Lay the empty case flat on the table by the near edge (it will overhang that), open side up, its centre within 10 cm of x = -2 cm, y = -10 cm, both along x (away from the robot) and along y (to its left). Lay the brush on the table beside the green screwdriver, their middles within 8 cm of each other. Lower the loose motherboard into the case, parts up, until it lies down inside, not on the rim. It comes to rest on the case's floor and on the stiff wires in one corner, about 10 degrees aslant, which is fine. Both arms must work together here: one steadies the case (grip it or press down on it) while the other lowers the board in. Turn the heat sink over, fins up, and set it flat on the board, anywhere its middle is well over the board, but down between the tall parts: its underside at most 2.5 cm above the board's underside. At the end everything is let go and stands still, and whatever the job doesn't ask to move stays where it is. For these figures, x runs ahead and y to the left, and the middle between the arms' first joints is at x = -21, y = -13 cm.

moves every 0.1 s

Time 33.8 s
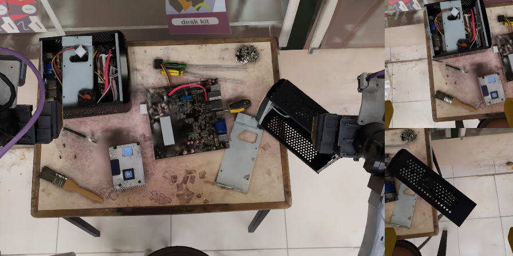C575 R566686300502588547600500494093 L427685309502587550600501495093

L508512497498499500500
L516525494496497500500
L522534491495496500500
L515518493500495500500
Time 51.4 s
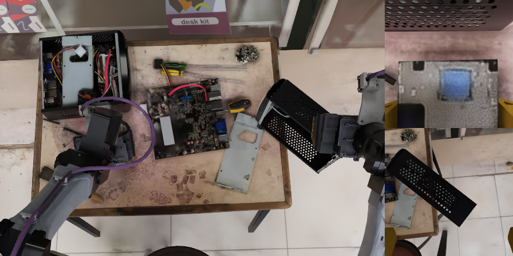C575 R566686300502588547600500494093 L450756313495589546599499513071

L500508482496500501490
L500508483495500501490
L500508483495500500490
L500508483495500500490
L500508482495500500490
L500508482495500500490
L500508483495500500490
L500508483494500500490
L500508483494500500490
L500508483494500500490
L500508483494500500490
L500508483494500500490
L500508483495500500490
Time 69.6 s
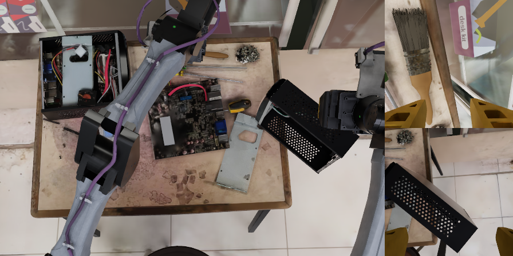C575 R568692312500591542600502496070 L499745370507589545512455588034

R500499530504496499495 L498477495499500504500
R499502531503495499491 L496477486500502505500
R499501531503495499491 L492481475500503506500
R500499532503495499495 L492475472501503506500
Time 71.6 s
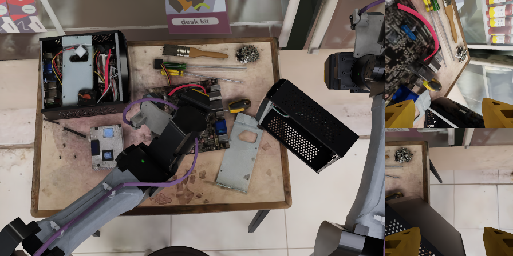C575 R570696330498591542600501502050 L502728322532560573529420553055

R497497505 L535455480532511482500
R499499504 L528455488528508484500
R500500503 L530454488526507484500
R500501503 L531455485526507483500
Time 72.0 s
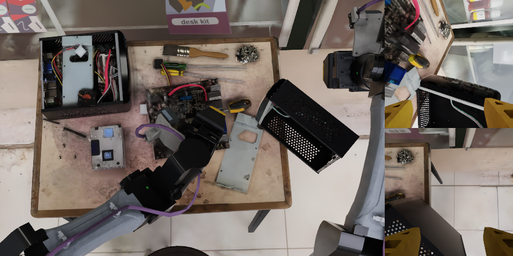C575 R569695330498590543600501503050 L511726315546544577525410536058

R500501503 L531459483524507484500
R500501503 L533466481522507484508
R500501503 L534471483521506484508
R500501503 L535477482519506485500
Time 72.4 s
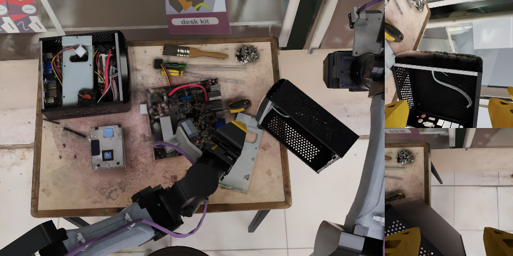C575 R569695331498590543600501503050 L522723307558528577519404521066

R500501502 L525476487516504487500
L520473490515503487500
L517472492514502487500
L517477491513502488500
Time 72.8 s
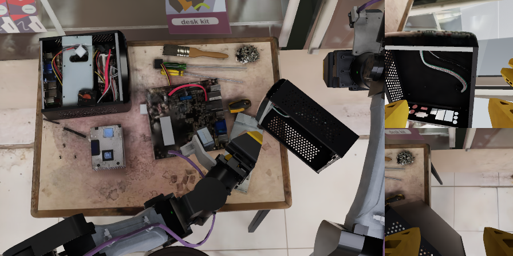C575 R569695331498590543600501503050 L530723304563519575513402513066

L516479491512502490500
L513477493511501490500
L511474495510500490500
L510474496510500490500
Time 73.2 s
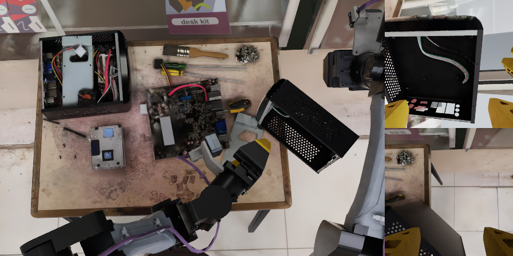C575 R569695331498590543600501503050 L534724301566515574512401510066

L510474496510500490500
L511473496510501490500
L511472496509501490500
L509471497509500490500
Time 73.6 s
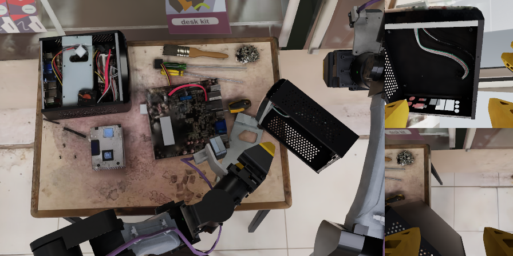C575 R569695331498590543600501503050 L536724300567512573510401507066

L506472498508500491500
L504474499508499492500
L503475500507499492500
L503475500507499492500
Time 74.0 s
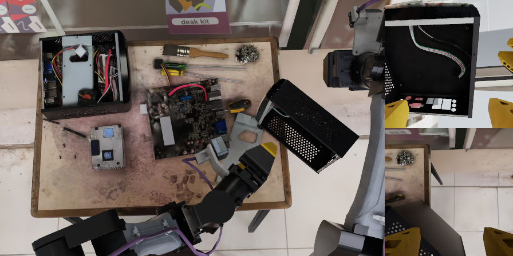C575 R569695331498590543600501503050 L537723300567510573508401506066

L503476500507499493500
L503476500507499493500
L503476500507499493500
L503477500506499493500
L503477499506499493500
L503477499506500493500
L503477499506500493500
L503477499506500493500
L503477499506500493500
L503477499506500493500
L503478499506500493500
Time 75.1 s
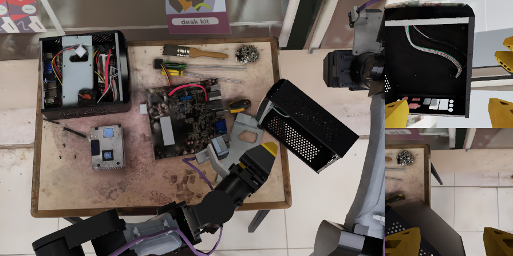C575 R569695331498590543600501503050 L537722300568508573507400504066

L502481499505500494500
L501486500504499495500
L500490501503499497500
L500492500502499497500
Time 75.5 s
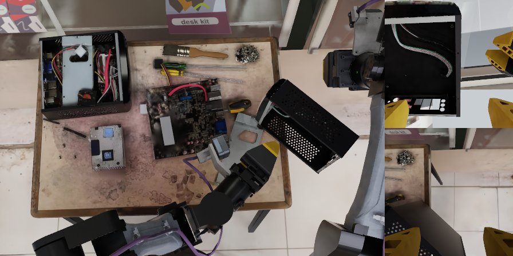C575 R569695331498590543600501503050 L537719300568504574504400502066

L500494500
L500494500
L500495500
L500495500
L500495500
L500495500
L509492512
L518491524
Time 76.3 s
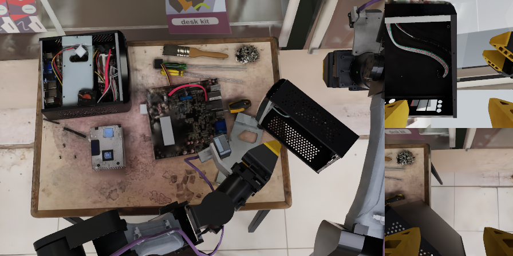C575 R569695331498590543600501503050 L539717301567501574501400501066

L522492530
L523500533
L525509533498502505500
L524515527497503507500
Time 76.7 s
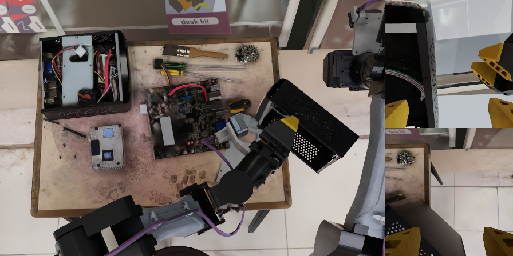C575 R569695331498590543600501503050 L547711311565496576496400498066

L521517522497504507494
L517518518497504507494
L515517515497504507500
L511516512497504506500
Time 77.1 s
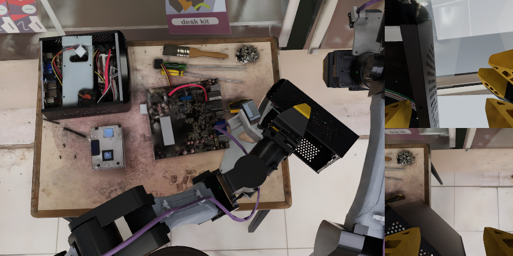C575 R569695331498590543600501503050 L553712317565497576497400498061

L507515508497503506500
L505515506497503506500
L504515505498503506460
L503515504498503505460
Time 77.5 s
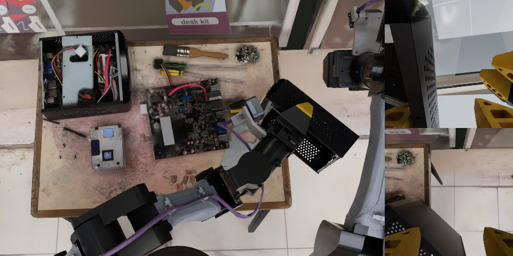C575 R569695331498590543600501503050 L554713318565498576498400499031

L502515504498503505460
L501510503498503504479
L500504503499503502493
L500501503
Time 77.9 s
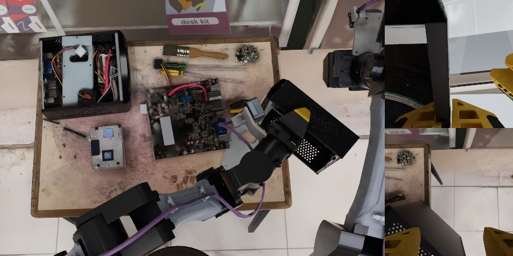C575 R569695331498590543600501503050 L554716318566501575501400500003

L500502503
L499502503
L499480503502502495499
L499459503506502490499
L497438502509502484499
L495418501512502479499
L495419501512502479499
L495420501512502479499
L495421500512502480499
L494423500512502480499
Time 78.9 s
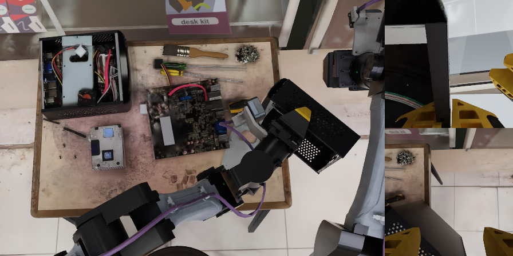C575 R569695331498590543600501503050 L555715318566501575501400500003

L494423500512502480499
L494422500512502480499
L494423500512502480499
L494423500512502480499
L494422500512502480499
L494423500512502480499
L494423500512502480499
L494423500512502480499
L494422500512502480499
L494422500512502480499
L494425500511502480499
L492414497511505482499
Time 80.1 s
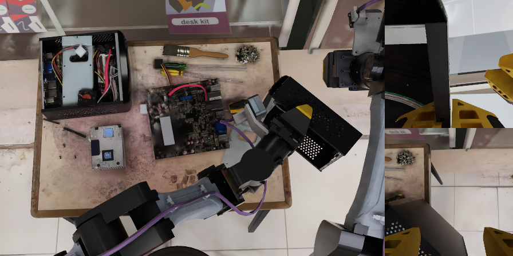C575 R569695331498590543600501503050 L555714319566499575500400499003

L492415496511505482499
L492417496511504482499
L492420496511503481499
L493427496511503483499
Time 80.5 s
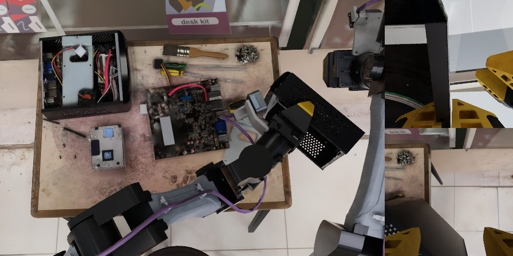C575 R569695331498590543600501503050 L555710319568498574499400499003

L491417495511506484499
L491417495511506484499
L490416495511505483499
L491419495512503482499
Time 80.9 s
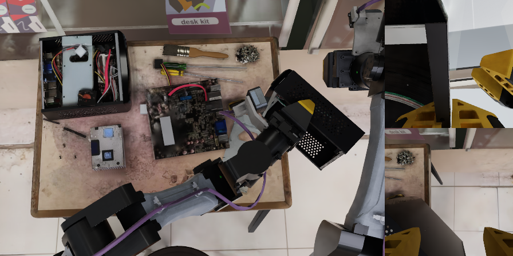C575 R569695331498590543600501503050 L555707319570499572499400499003

L492425494511503483499
L492421494511504484499
L491422494511504484499
L491420494511504483499
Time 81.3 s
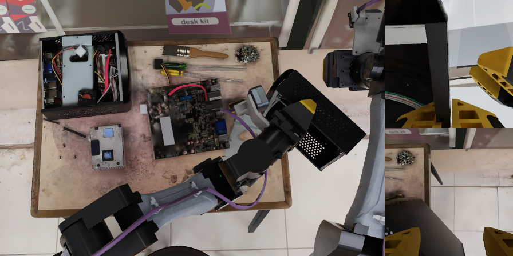C575 R569695331498590543600501503050 L555706319571500570500400500003

L490421495512503482499
L490423495512502482499
L490426495511502483499
L490426495511502483499
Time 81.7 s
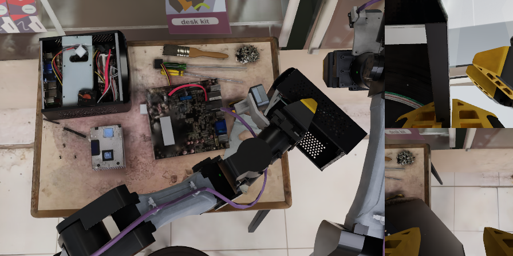C575 R569695331498590543600501503050 L555705319572500570500400500003

L490426495511502483499
L490425495512501482499
L490424495512501482499
L490424496512501481499
L489424495512501481499
L489423496512501481499
L490424495512501481499
L500500500500500500499
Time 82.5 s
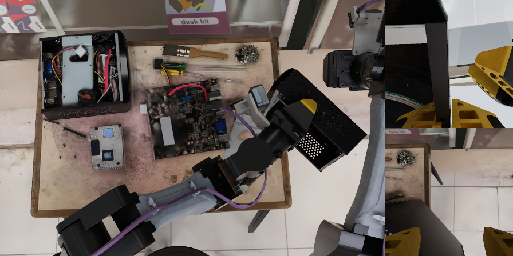C575 R569695331498590543600501503050 L555706318572501570501400500003

hold
L499496500
L499487501503500496499
L499480501504500493499
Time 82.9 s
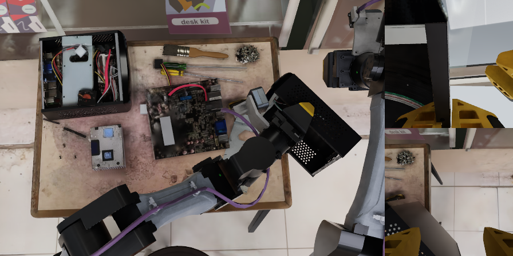C575 R569695331498590543600501503050 L555711318571509569508400504003

L499477501505500492499
L499475501505500491499
L499475501505500491499
L495460500507501488499
L491445499509501485499
L490439498510502484499
L487429493512506485499
L487429493512505485499
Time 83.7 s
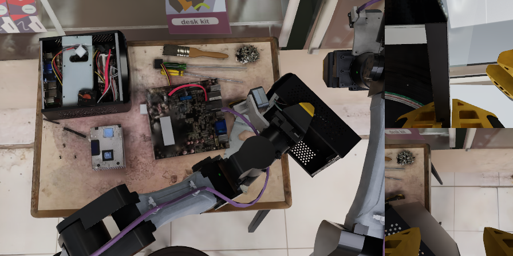C575 R569695331498590543600501503050 L555710318573509568508400504003

L483420489513509487499
L484425490512507487499
L483427487513509490499
L483430486514511491499
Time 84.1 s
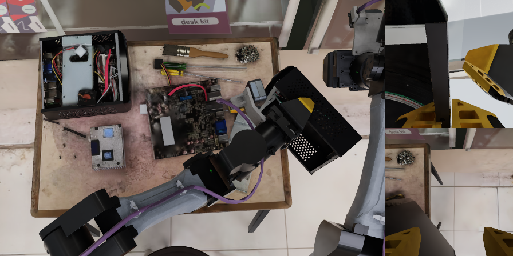C575 R569695331498590543600501503050 L553701317577505564506400500003

L483441484513514498499
L483449482511517503499
L484455480511518506499
L485458478510520508499
